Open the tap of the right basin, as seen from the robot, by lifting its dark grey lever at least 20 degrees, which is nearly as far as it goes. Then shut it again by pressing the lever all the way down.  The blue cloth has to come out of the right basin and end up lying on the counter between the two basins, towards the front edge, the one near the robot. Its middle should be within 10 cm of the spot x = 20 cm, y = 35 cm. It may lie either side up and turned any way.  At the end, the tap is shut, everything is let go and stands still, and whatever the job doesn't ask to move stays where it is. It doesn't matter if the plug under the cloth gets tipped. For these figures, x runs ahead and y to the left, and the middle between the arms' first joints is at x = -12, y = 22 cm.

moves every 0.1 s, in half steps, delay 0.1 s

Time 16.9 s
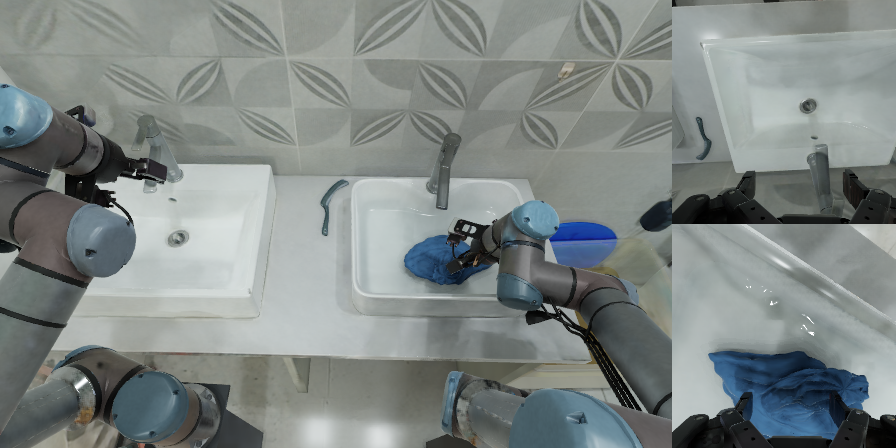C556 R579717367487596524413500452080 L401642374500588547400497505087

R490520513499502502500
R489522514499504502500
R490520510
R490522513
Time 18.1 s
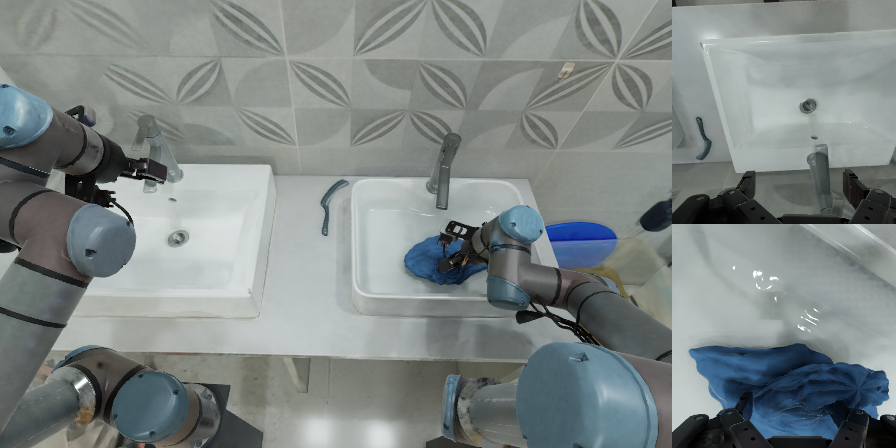C556 R576725372486596526411500454080 L401642374500588547400497505087

R495522506
R496518505
R498514503
R497512500
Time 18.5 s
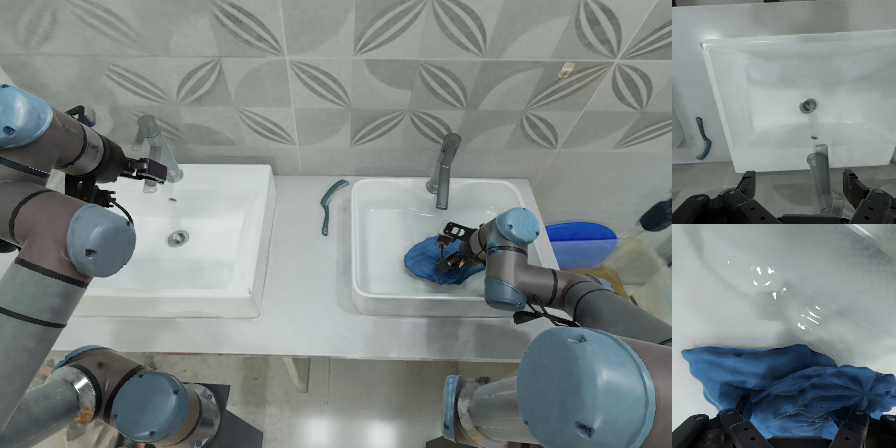C556 R576727372486596526411500454080 L401642374500588547400497505087

R497510500
R497510500
R498510499
R500510500
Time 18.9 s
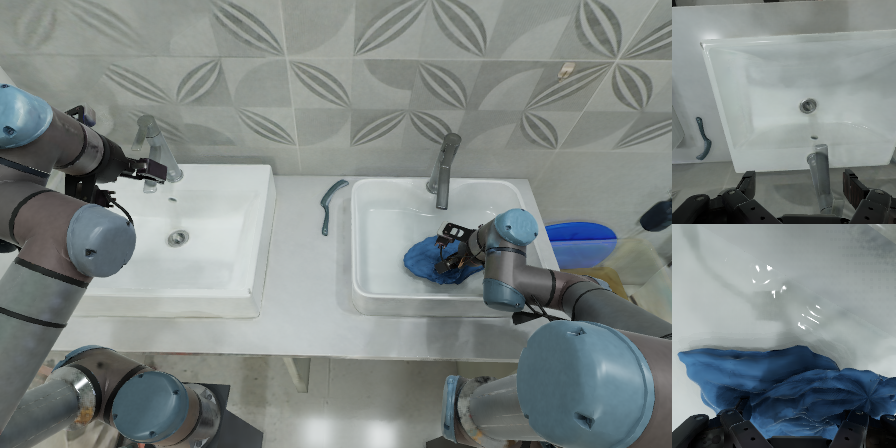C556 R575728372486596526411499454080 L401642374500588547400497505087

R500510500
R500512500
R498512499
R500512497
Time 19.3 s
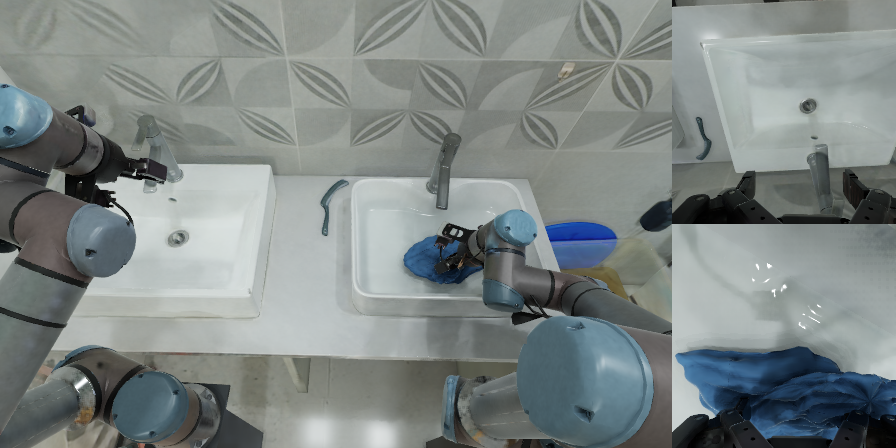C556 R576729373486596526411500454080 L401642374500588547400497505087

R500512497
R500512497
R500500500
R500500500
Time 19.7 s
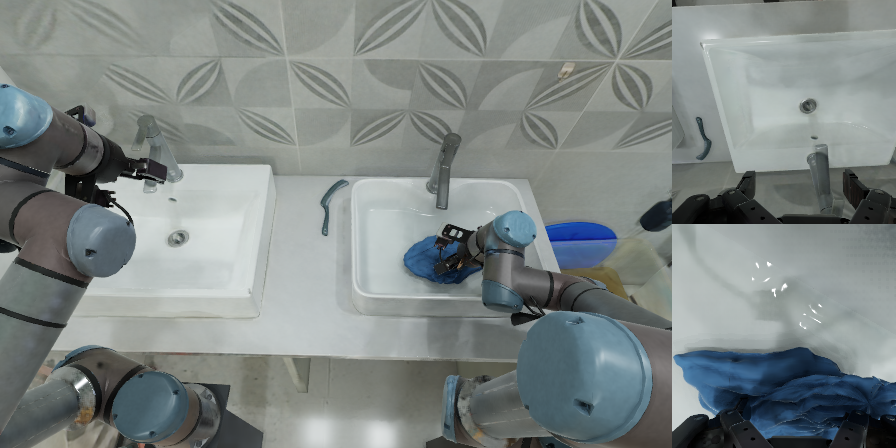C556 R576730373486595526411500454080 L401642374500588547400497505087

R500496500
R500496500
R500494500
R500494500
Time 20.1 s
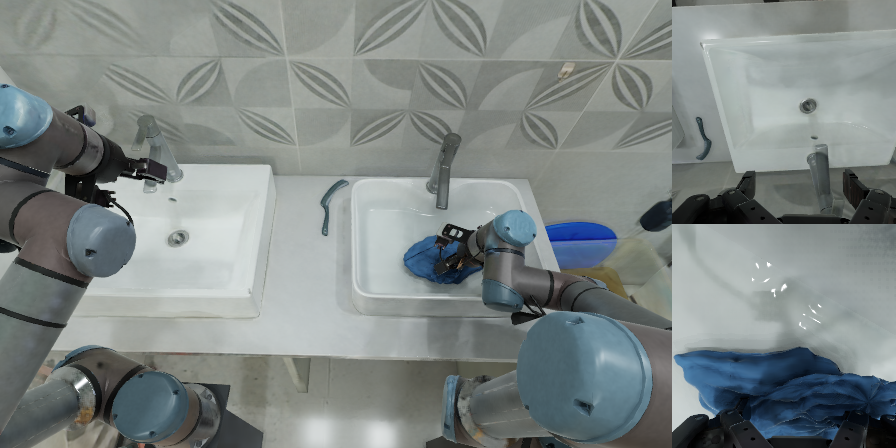C556 R576730373486596526411499454080 L401642374500588547400497505087

R500496500501500498460
R502498501503500500460
R502498501501500498460
hold
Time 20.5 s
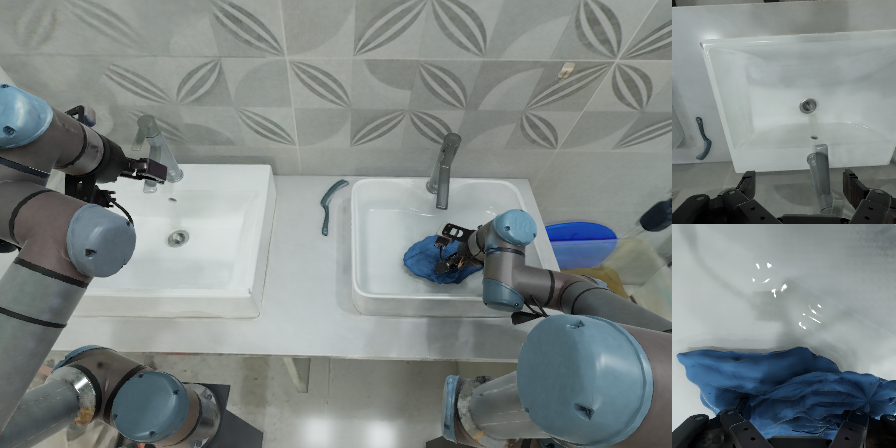C556 R576729373486596526411500454075 L401642374500588547400497505087

R500500500500500500460
R499498494497500500460
R499502494497500500460
R499502494497500500460
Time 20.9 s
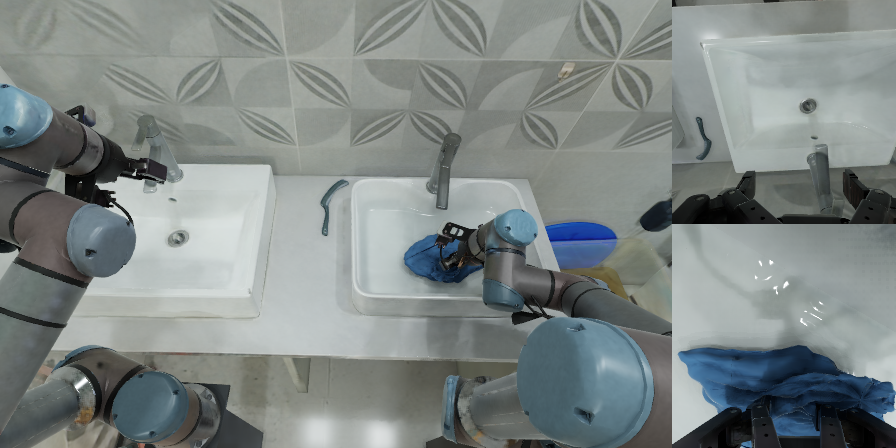C556 R576728373486595527411500454038 L401642374500588547400497505087

R499502494497500500465
R499498494497500500477
R500498497498500499492
hold
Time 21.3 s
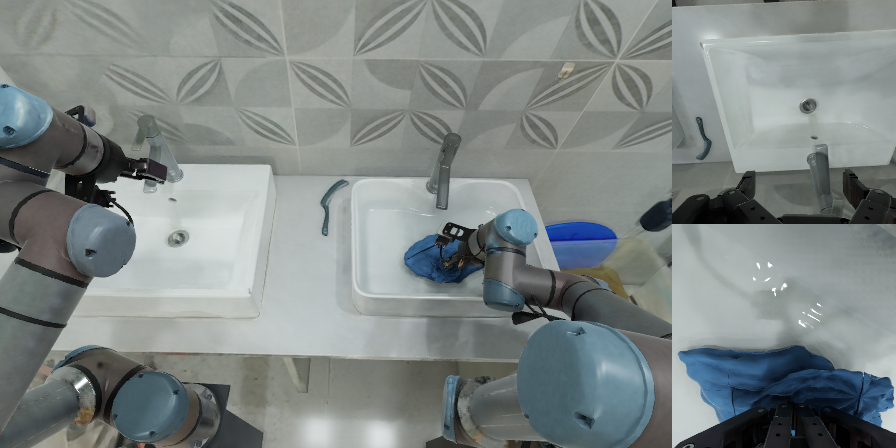C556 R575728373486595527411500454001 L401642374500588547400497505087

hold
hold
hold
hold
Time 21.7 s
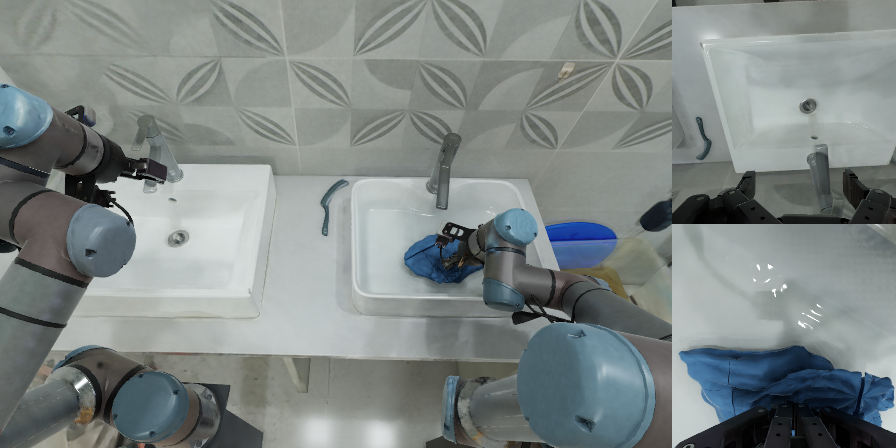C556 R575728373487596526411500454001 L401642374500588547400497505087

hold
hold
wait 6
R500500500499500502540
R501500498499500502540
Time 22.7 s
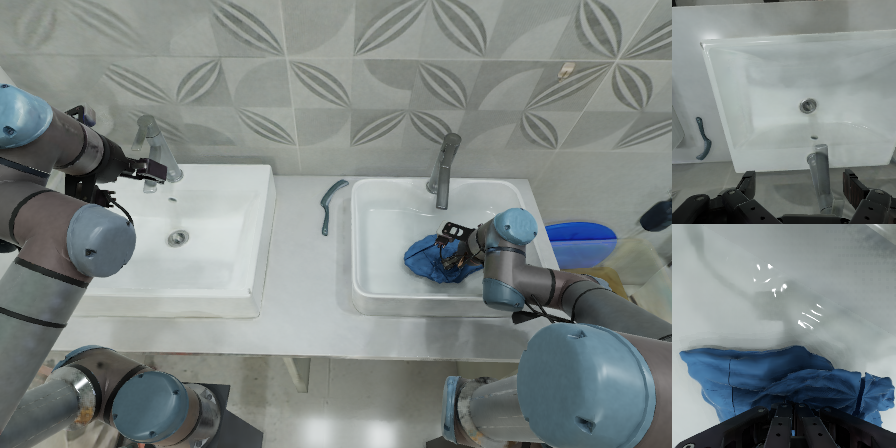C556 R575727373487596526411500454001 L401642374500588547400497505087

R501498498499500502540
R501496498500500500540
R501492496500500500540
R502486494500500500540
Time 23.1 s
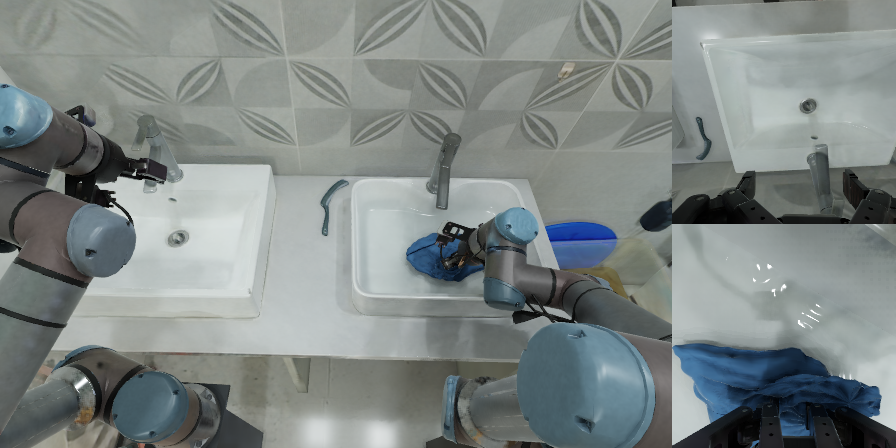C556 R575727373486596526411499454032 L401642374500588547400497505087

R503474492500500500540
R506462489500500500540
R506454489501500498540
R507448488503500500530
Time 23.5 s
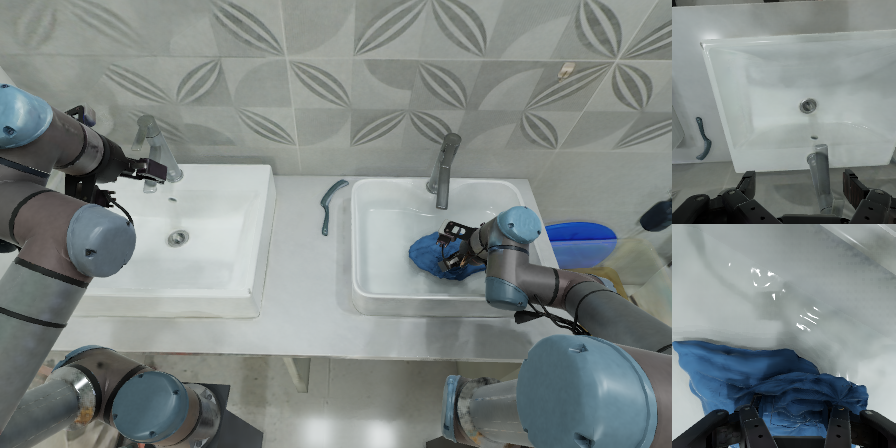C556 R576725372486596526411499454065 L401642374500588547400497505087

R506460492503500500515
R505472494501500498508
R502482497
R501490498
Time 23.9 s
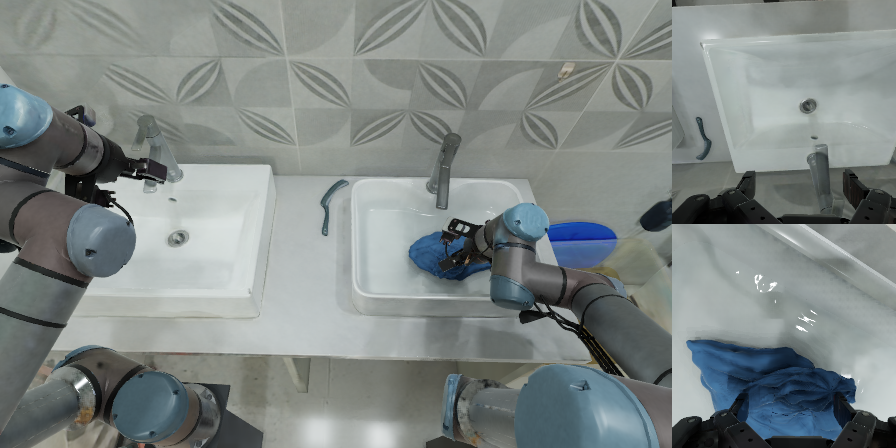C556 R576720370486596526411500454087 L401642374500588547400497505087

R502494501
hold
hold
hold
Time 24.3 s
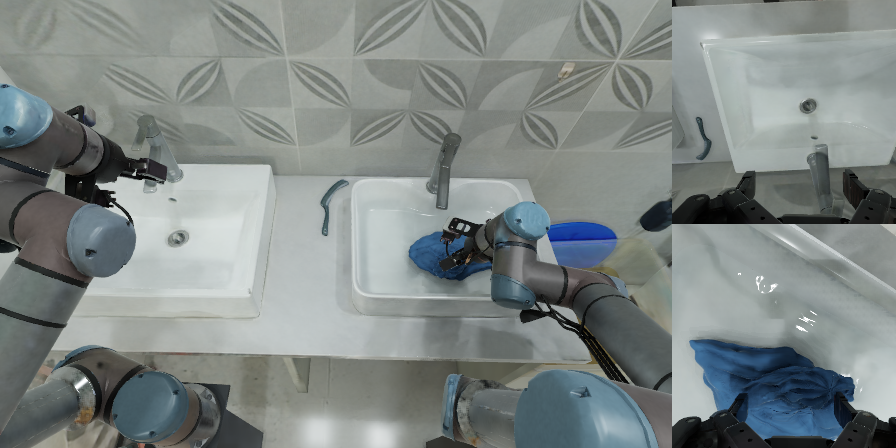C556 R577719370487596526411500454087 L401642374500588547400497505087

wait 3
R503502502
R506504505
R508506509502500501500
R512506511
R513508512
R513508512
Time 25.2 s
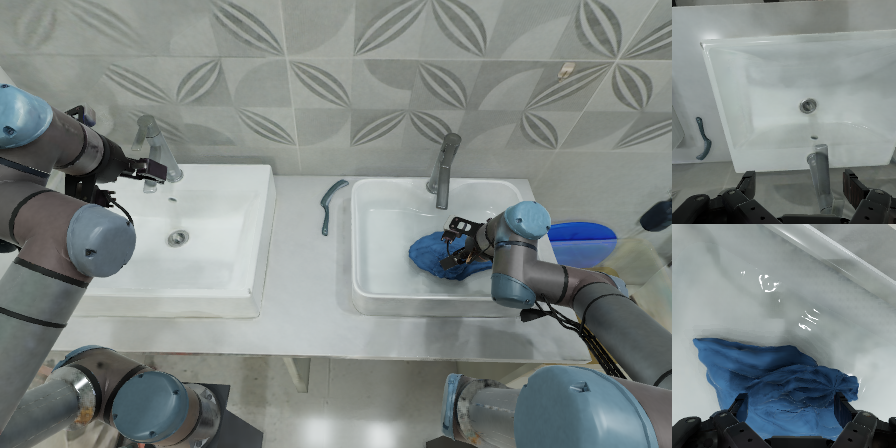C556 R577719371487595527411500454087 L401642374500588547400497505087

R513508512502500501500
R513508512
R513510512
R513510512
